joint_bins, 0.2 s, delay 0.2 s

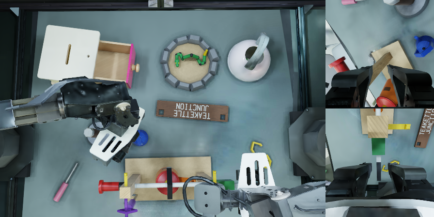R joints 17 -10 10 -1 89 18, -91 -179 237, 1 0 -100, 100 1 1, 27. L joints 12 13 4 -26 88 -134, -25 94 164, -48 13 -87, 74 -48 -48, 23. Camera 2 -8 858, 12 0 -99, -1 -100 0

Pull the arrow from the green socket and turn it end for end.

128 128 138 128 118 128 114 134 120 137 112 131 110 99
